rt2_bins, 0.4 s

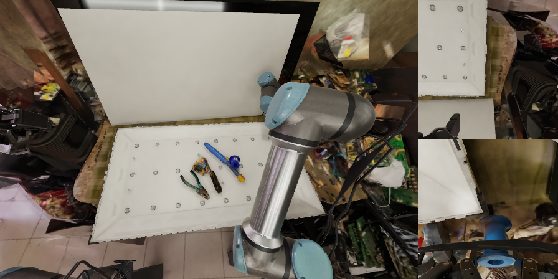R 643 -618 74, -20 -71 -67, 96 -27 0, 50. L 375 368 411, 47 1 -88, 1 100 2, 88. Camera 69 2 751, 55 -14 -82, -15 -99 7

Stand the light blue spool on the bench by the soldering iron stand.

0 128 128 118 128 128 129 52 128 128 128 128 128 128 0
